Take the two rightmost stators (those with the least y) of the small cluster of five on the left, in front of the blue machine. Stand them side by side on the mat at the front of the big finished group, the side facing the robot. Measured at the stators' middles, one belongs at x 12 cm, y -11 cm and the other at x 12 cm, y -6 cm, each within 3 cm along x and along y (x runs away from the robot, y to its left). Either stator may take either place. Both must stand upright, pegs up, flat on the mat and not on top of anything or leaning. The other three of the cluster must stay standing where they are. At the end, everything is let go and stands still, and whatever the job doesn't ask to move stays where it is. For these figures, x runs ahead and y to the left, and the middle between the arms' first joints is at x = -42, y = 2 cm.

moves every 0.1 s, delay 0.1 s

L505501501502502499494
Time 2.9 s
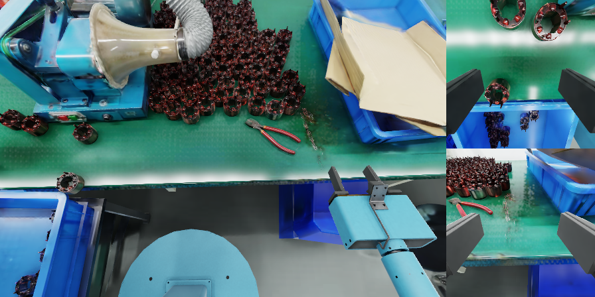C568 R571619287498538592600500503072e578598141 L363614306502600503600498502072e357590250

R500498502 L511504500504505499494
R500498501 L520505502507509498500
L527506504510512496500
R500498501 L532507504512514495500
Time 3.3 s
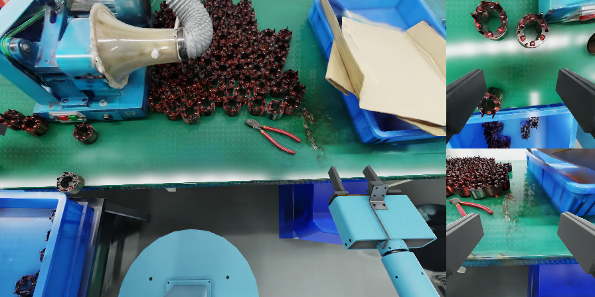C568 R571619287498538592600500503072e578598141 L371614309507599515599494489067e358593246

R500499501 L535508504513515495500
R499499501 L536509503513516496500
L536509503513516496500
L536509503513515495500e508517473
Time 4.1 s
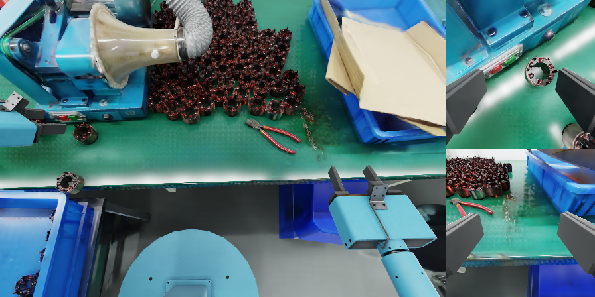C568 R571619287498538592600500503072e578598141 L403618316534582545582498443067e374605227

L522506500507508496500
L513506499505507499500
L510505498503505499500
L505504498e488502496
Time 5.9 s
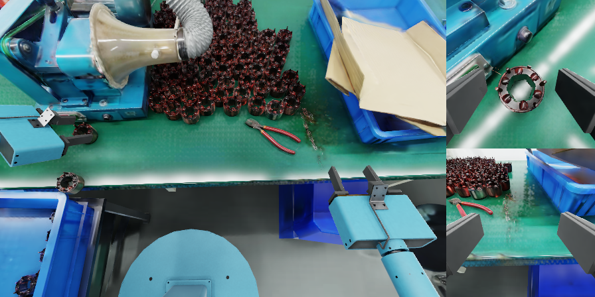C568 R571619287498538592600500503072e578598141 L410628316544576547572501431066e369609217

L500500500500500500500
hold
hold
hold
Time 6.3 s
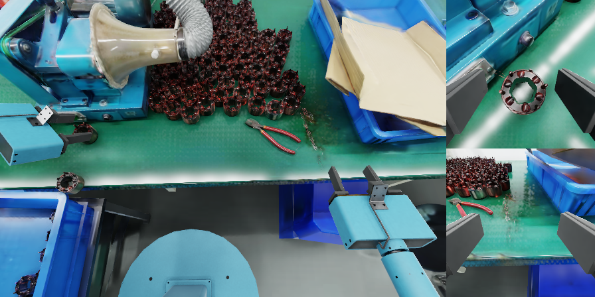C568 R571619287498538592600500503072e578598141 L410627317544576548572501431066e370609217

hold
L500499500499498500496
L500498499499495500500
L501498499499495500500
L501498498499495500500
L500498499499496500500e496501499
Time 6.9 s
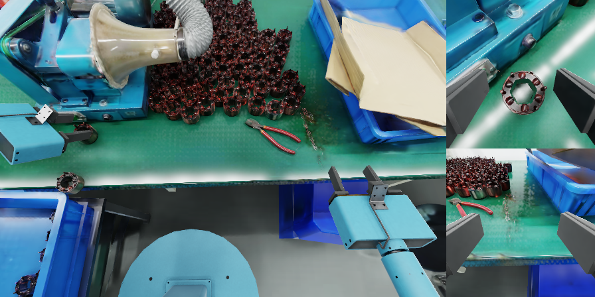C568 R571619287498538592600500503072e578598141 L410626317541576550577501436063e373610216

L500501499499491500500e503502493
L498501499500484500500
L502502498500486499500
L501502499500489500500e506502492
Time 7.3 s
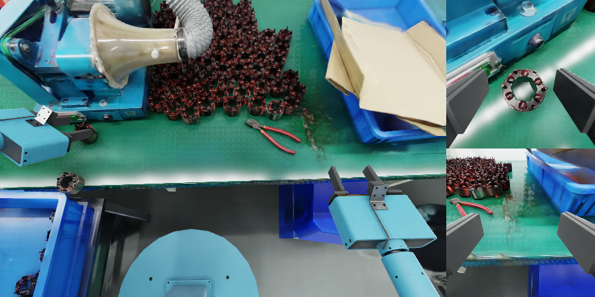C568 R571619287498538592600500503072e578598141 L410626317531576557587500451063e377611213

L500502499499489500500e498502495
L500503499500493500500
L500502500500495500500
L500502500500496500500
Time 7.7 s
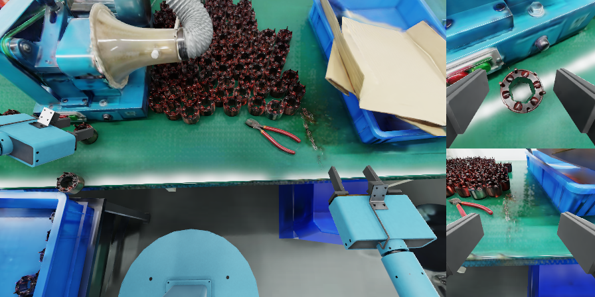C568 R571619287498538592600500503072e578598141 L410627317525576560592500462063e378611210

L500502499500496500500e487501501
L499503499499496500500e482501503
L498503500500497501500
L499502500500496500500
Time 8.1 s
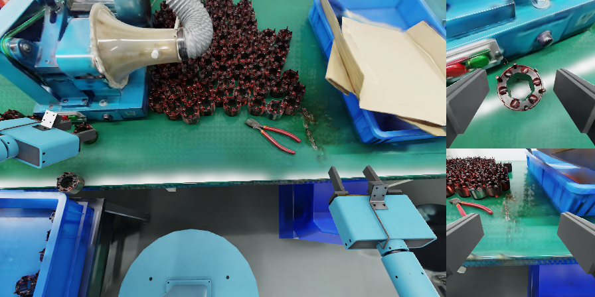C568 R571619287498538592600500503072e578598141 L410628317521576561594500467063e376612210

L500502500500496500500
Le488500504
L500502499e483500506
L498502500500499501500
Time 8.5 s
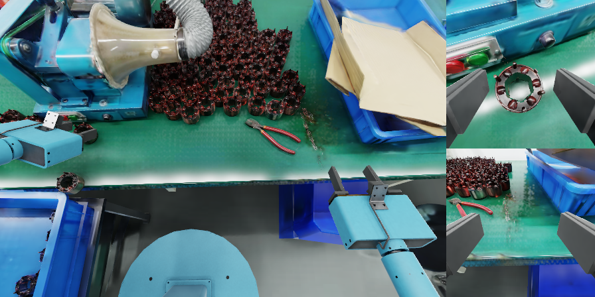C568 R571619287498538592600500503072e578598141 L410629316519576562595500470063e375612209

L499502500
L500502500
L500502500500498500500e491500503
L499502500e490500503
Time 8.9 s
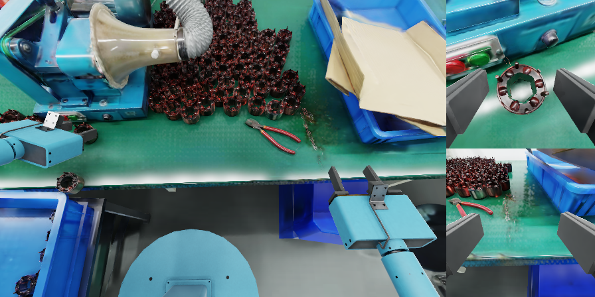C568 R571619287498538592600500503072e578598141 L410630316519576562596500472063e373612210

L499502500
L499502500499498500500
L499502500
L500502500e493500501
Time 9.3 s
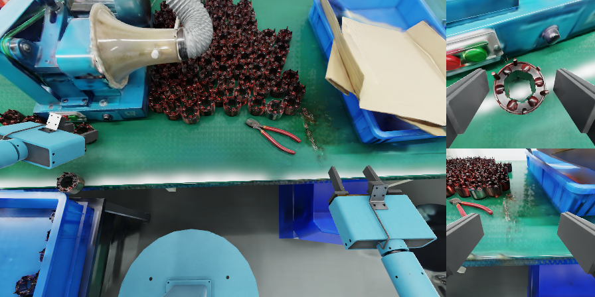C568 R571619287498538592600500503072e578598141 L410631316518577562596500472063e371612210

L500502500e491500501
L499502500
L499502500
L499502500
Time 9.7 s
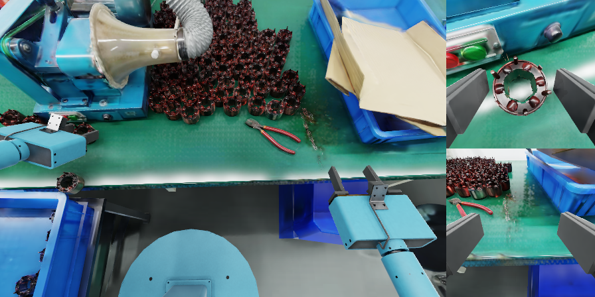C568 R571619287498538592600500503072e578598141 L410632316517577562596500473063e369612210

L499502500
L499502500
L499502500
L500502500
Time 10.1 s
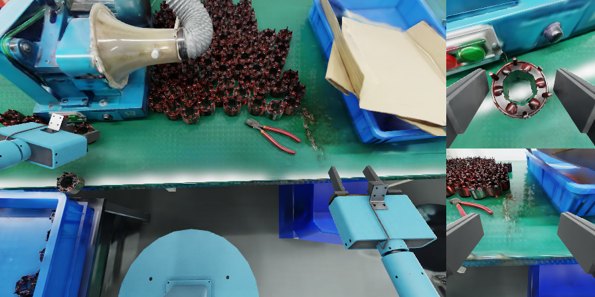C568 R571619287498538592600500503072e578598141 L410632317518576562596500472063e369612210

hold
L499501500e494500500
L499502500e494500500
L499502500
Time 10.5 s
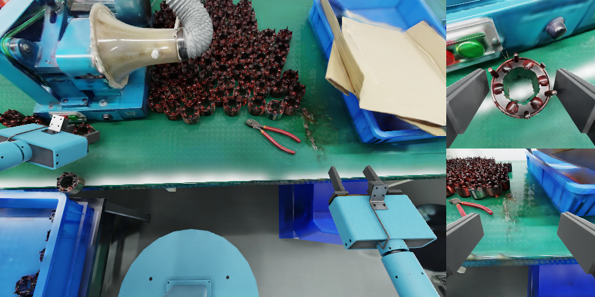C568 R571619287498538592600500503072e578598141 L410634316517577562596500473063e368612210

hold
hold
hold
hold
hold
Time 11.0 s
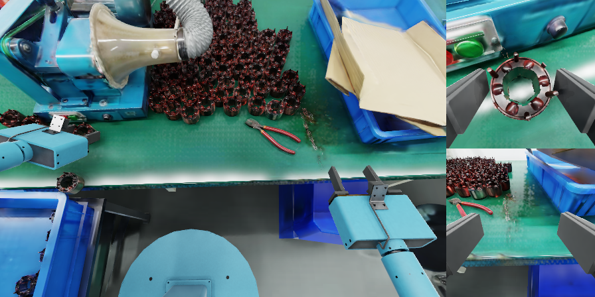C568 R571619287498538592600500503072e578598141 L410634317517576562596500473063e368612210

L500500500500500500460
L500500500500500500460
L500500500500500500460
L500500501500500500460
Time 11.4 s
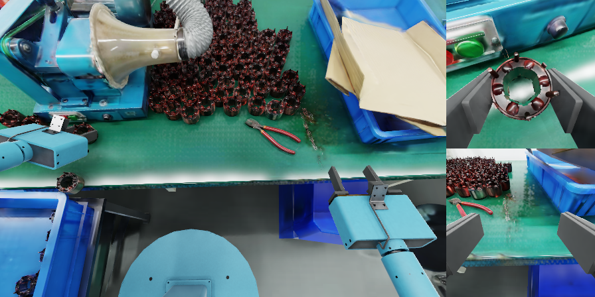C568 R571619287498538592600500503072e578598141 L410634317517576562596500473046e368612210

L500500500500500500460
L500500500500500500460
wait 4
L502492499
L504484498
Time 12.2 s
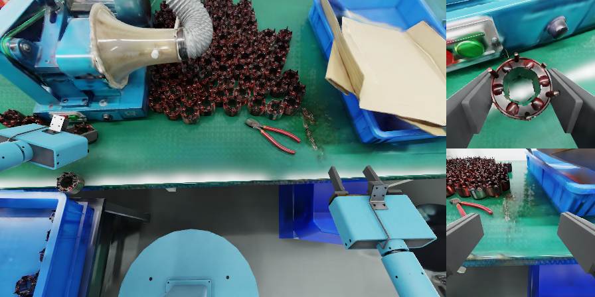C568 R571619287498538592600500503072e578598141 L410634316517577561596500473046e369611211

L517476498501501499490
L528471498
L542475499500505500490
L553480500500509500490e516491529
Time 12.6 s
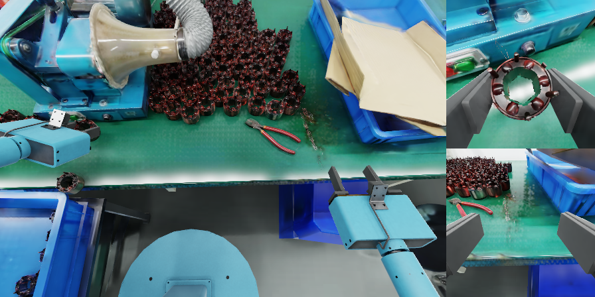C568 R571619287498538592600500503072e578598141 L421623315519577561595500470046e376610217

L555485501501511499490e509490529
L553490502501513500490
L553496501500512500490
L554498502500512500490
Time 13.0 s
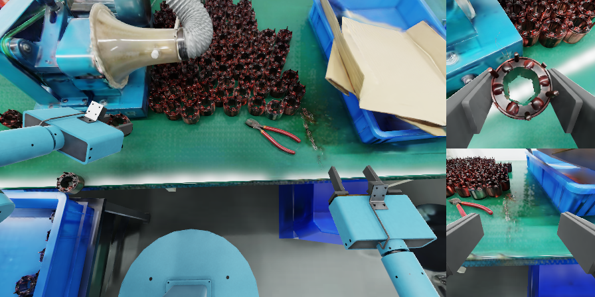C568 R571619287498538592600500503072e578598141 L445619316530577557589500453046e382605228

L554499502500512500490e511487525
L554499502501512500490e510485526
L552499502501513501490
L553498502500513500490
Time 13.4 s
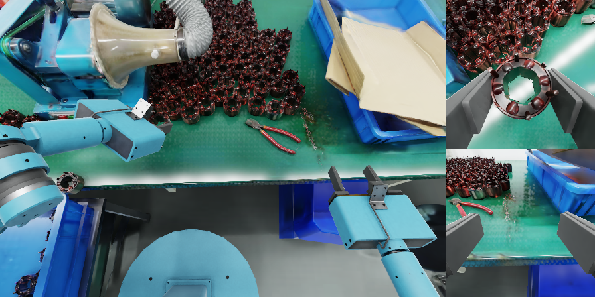C568 R571619287498538592600500503072e578598141 L469619316540577550578500437046e389599237

L554498502500512500490
L554499502501512500490
L553499502500509500490e523478520
L551499502500506500490e526476518
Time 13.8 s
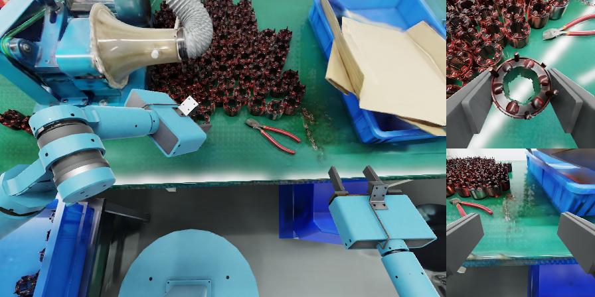C568 R571619287498538592600500503072e578598141 L493619317548577542566500425046e400592244

L543505504501504500490
L535513504
L521520504
L508523505
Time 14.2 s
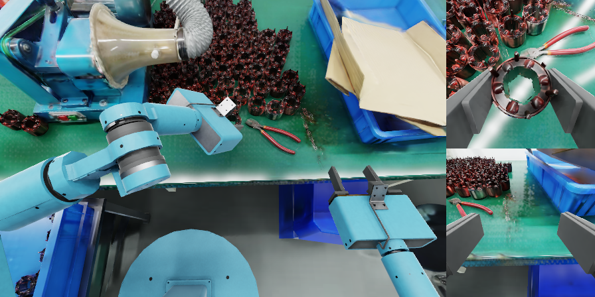C568 R571619287498538592600500503072e578598141 L509624319550576541563500422046e407585249

L503518503
L501513502
L500506502
hold
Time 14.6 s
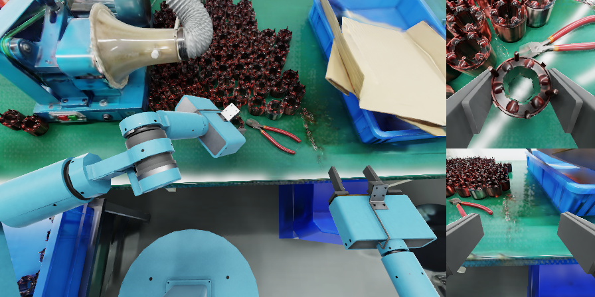C568 R571619287498538592600500503072e578598141 L509631320550577541563500422046e407584250

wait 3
L500501500
L500502500
L500503500
L500503500
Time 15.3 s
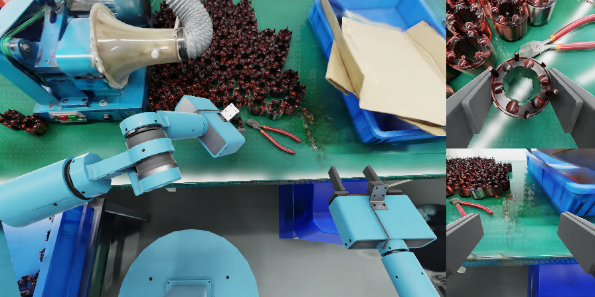C568 R571619287498538592600500503072e578598141 L509631320550576541563500422046e407584250

hold
L500501500
L500502500
L500503500
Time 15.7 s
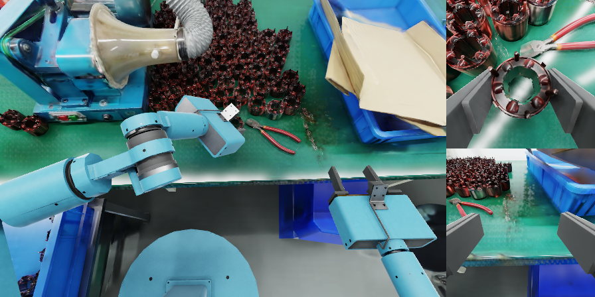C568 R571619287498538592600500503072e578598141 L509631321550576541563501422046e407584250

L500503500
hold
L500501500
L500502500
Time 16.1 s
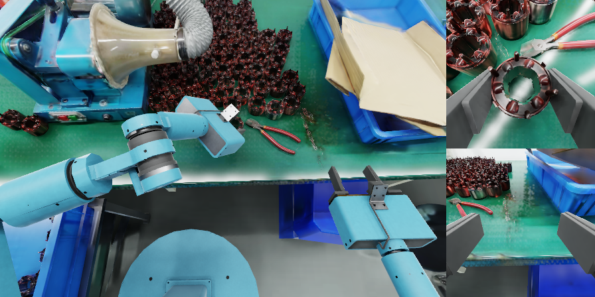C568 R571619287498538592600500503072e578598141 L509632321550576541563501422046e407584250

L500503500
L500503500
L500502500
L500502500
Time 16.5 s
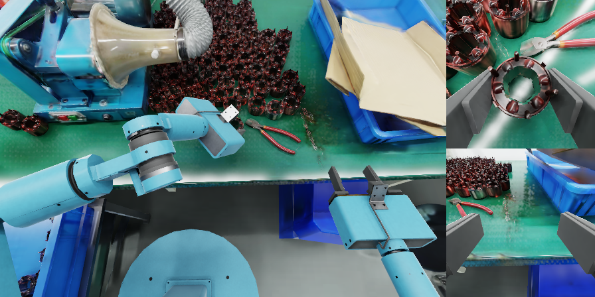C568 R571619287498538592600500503072e578598141 L509633321550576541563501422046e407584250

L500502500
L500503500
L500503500
hold
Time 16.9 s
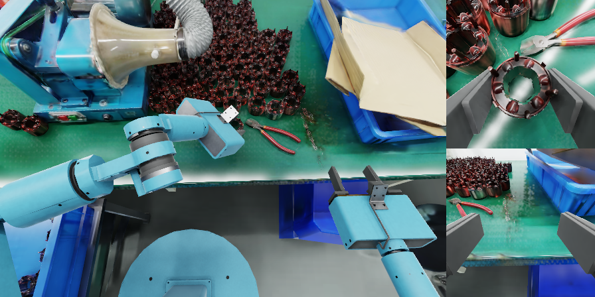C568 R571619287498538592600500503072e578598141 L509634321550576541563501422046e407584249

L500500500
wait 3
L500500500500500500514
L500500500500500500511
L500500500500500500507
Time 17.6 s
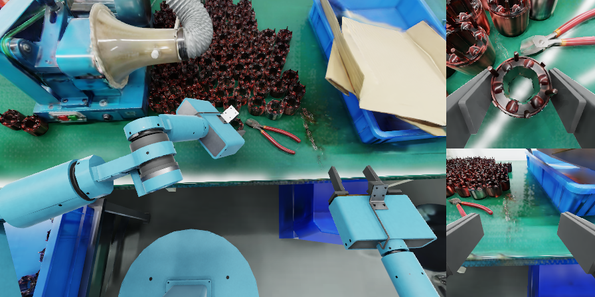C568 R571619287498538592600500503072e578598141 L509634321550576541563501422058e407584249

hold
hold
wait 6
L499492500
L499484499
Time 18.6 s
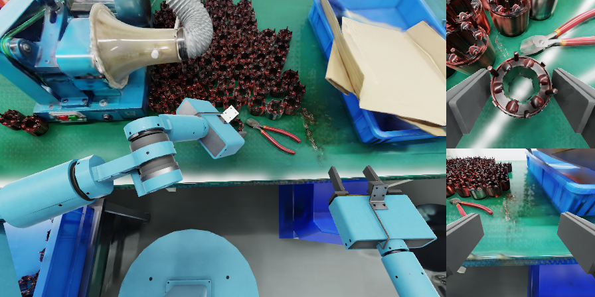C568 R571619287498538592600500503072e578598141 L509633320550576541563501422057e407584250

L499473498
L497466498
L486472494
L474479490
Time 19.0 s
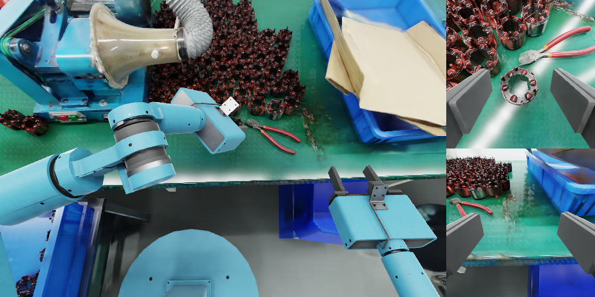C568 R571619287498538592600500503072e578598141 L506620319550576542563501422057e404585251

L460489486500504500500
L451497483500507500500e458524489
L449502483500509500500e457523487
L451503482499510499500
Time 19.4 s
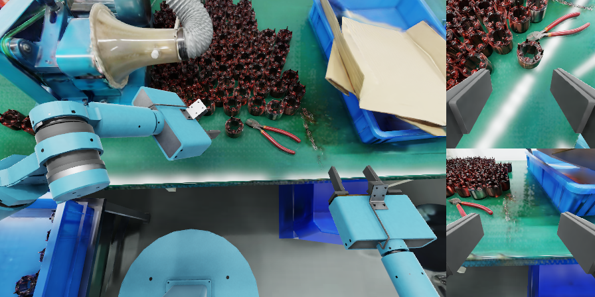C568 R571619287498538592600500503072e578598141 L487617311554576536555501416057e387591249

L449504483500511500500
L449502483500512501500
L449503483500511501500e459510486
L449503484500511500500e461510482
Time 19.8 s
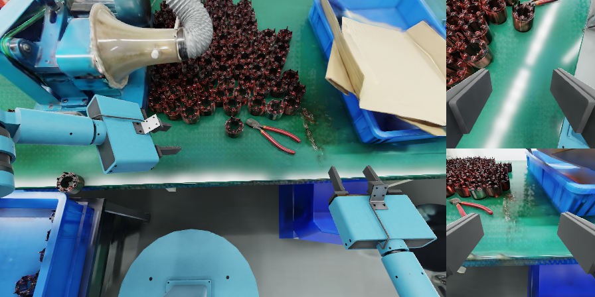C568 R571619287498538592600500503072e578598141 L465618304559576526538502408057e365595246

L451503482499511499500
L450502484500511500500
L450503483500511501500
L448503484500511501500
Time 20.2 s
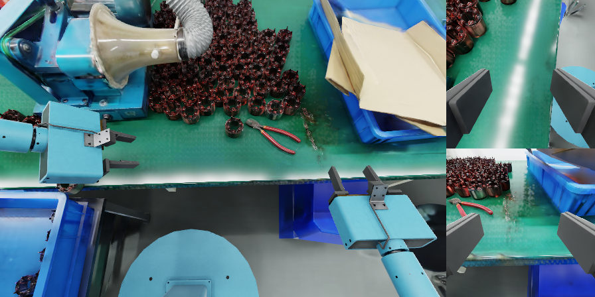C568 R571619287498538592600500503072e578598141 L445619295563576514521501402057e345594241

L449502484500511500500
L449503483500511501500
L453503484500510501500
L457502487500509501500
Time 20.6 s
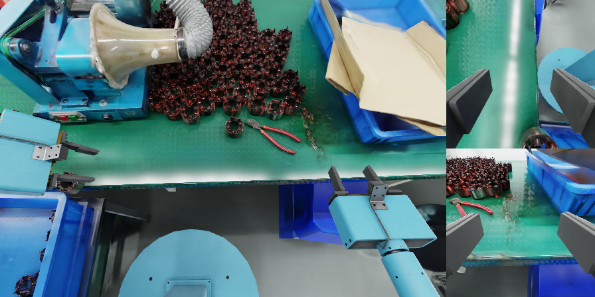C568 R571619287498538592600500503072e578598141 L424620287564576502503501400057e325588236

L465502489500507501500
L472501492500506500500
L480501494499505500500
L486501496
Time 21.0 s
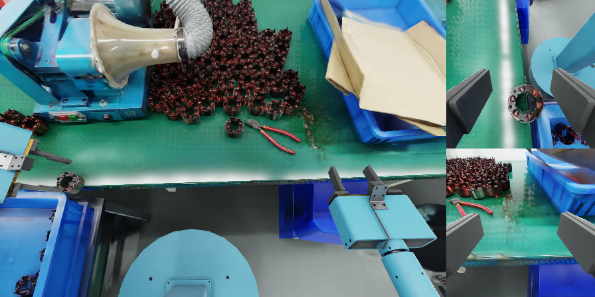C568 R571619287498538592600500503072e578598141 L411621282564576495492500400057e314582233

L493500498
L498500499
hold
hold
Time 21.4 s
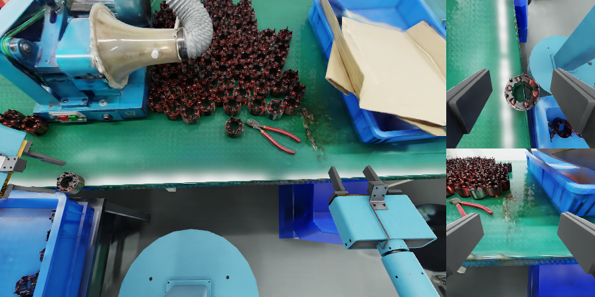C568 R571619287498538592600500503072e578598141 L410621282564577495492500400057e312582232

hold
L500505500500498500511
L500509500501496500511
L501515500500494500500
L501520499500493500500
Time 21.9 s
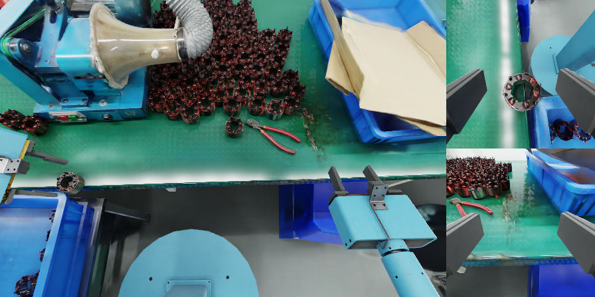C568 R571619287498538592600500503072e578598141 L410624282564577499498501400067e312584229

L501521498500497500500
L500521498
L500516500
L500511500
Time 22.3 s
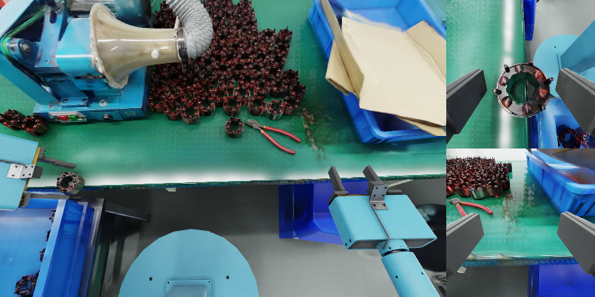C568 R571619287498538592600500503072e578598141 L410632282564577501501501400067e313587225

L500505500e497498500
Le496497501
hold
hold
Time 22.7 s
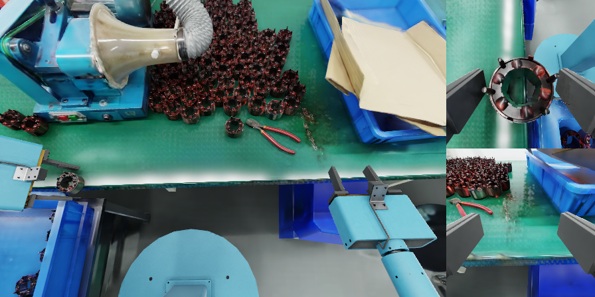C568 R571619287498538592600500503072e578598141 L410634282564577501501501400067e313587224

hold
L500500500500500500460
L500500500500500500460
L500500500500500500460
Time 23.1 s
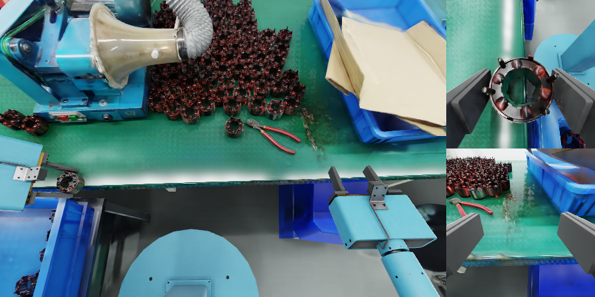C568 R571619287498538592600500503072e578598141 L410634282564577501501501400046e313587224

L500500500500500500460
L500500500500500500460
L500500500500500500460
hold
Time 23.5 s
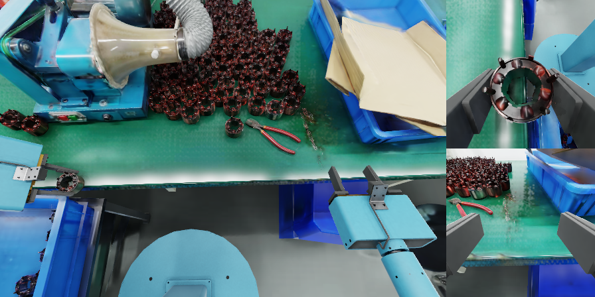C568 R571619287498538592600500503072e578598141 L410634282564577501501501400046e313586225

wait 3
L500492500
L500483500
L501473501
L501467501
L511472505
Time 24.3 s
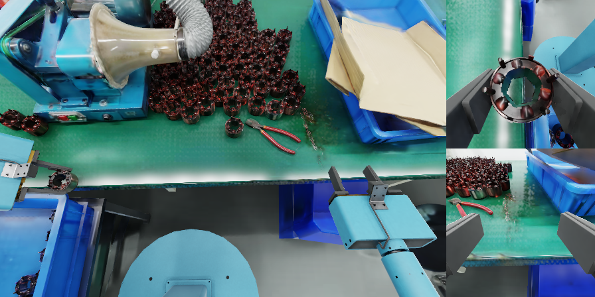C568 R571619287498538592600500503072e578598141 L411624282565576501501500400046e312582230

L518479509e495472532
L532488515501498500490e521499528
L545495521501495500490
L551498521500493500490
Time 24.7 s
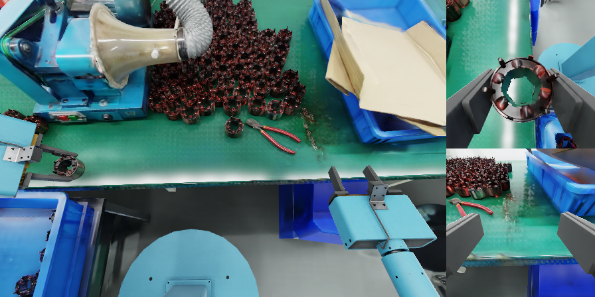C568 R571619287498538592600500503072e578598141 L423619288564577504506500400046e317578242

L553498521500493499490
L553499521500493499490e559526512
L553499521500492499490e564526508
L555498521500491499490
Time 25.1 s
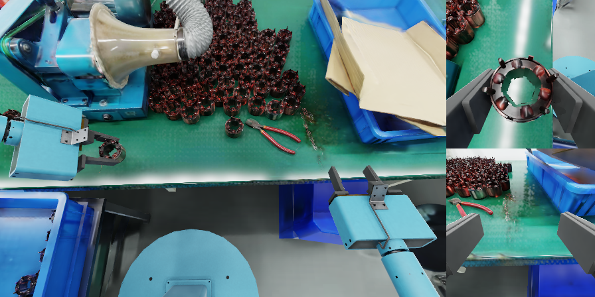C568 R571619287498538592600500503072e578598141 L446618299563577512519500402046e340586249

L554498520500492499490
L553498520500492499490
L553499521500492500490e567509499
L553499521501493500490e568507496
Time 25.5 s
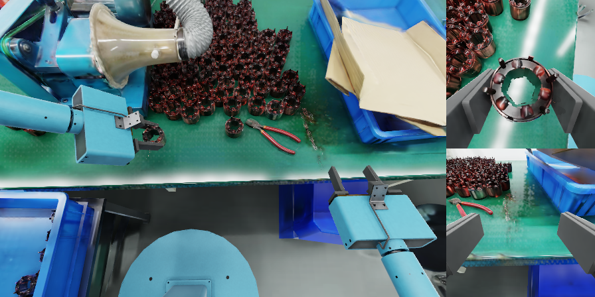C568 R571619287498538592600500503072e578598141 L468618309560577521532501405046e365589253

L554498520500492499490
L549501518500494499490
L546502518500497499490
L534512515
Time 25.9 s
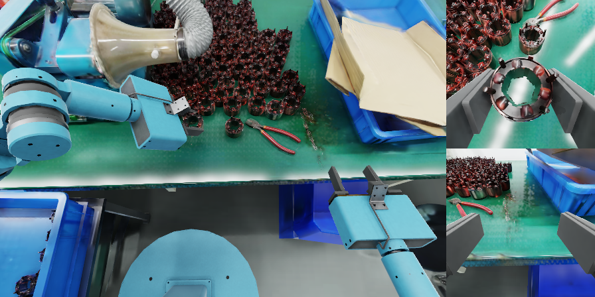C568 R571619287498538592600500503072e578598141 L489620317559577526540500408046e387588253

L524520512
L512523508
L504523504
L501518503
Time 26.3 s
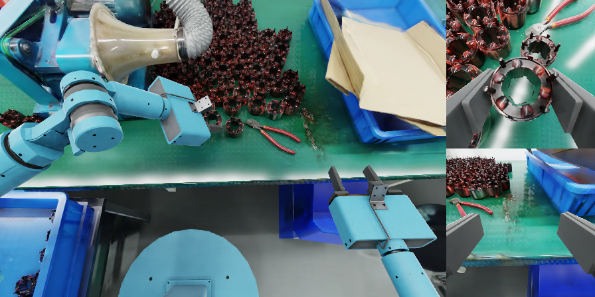C568 R571619287498538592600500503072e578598141 L495628322559576526540500408046e394586254

L501513501
L501506501
Le497498504
Le497498504
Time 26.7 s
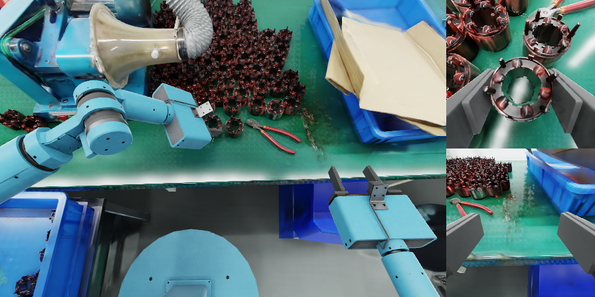C568 R571619287498538592600500503072e578598141 L496632322559576526541500409046e394586253

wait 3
L500501500
L500502499
L500502499
L500502500
hold
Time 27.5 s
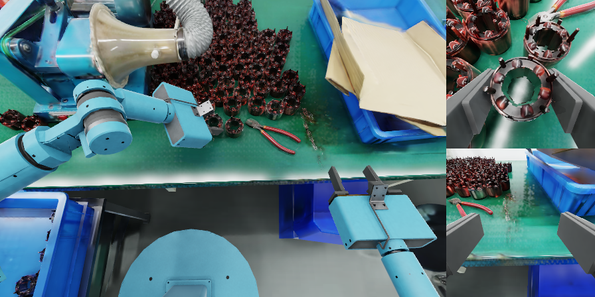C568 R571619287498538592600500503072e578598141 L496632322559576526540500409046e394586254

L500502500
L500503500
L500502500
L500502500
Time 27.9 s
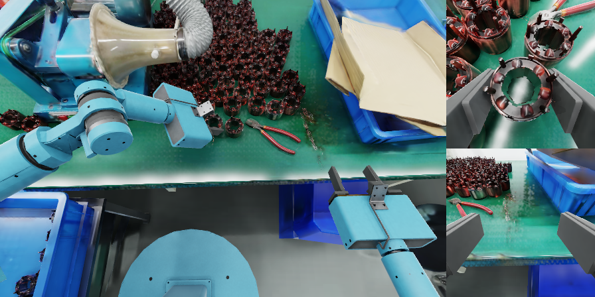C568 R571619287498538592600500503072e578598141 L496633322559576526541500409046e394586254

hold
L500502500
L500503500
L500503500
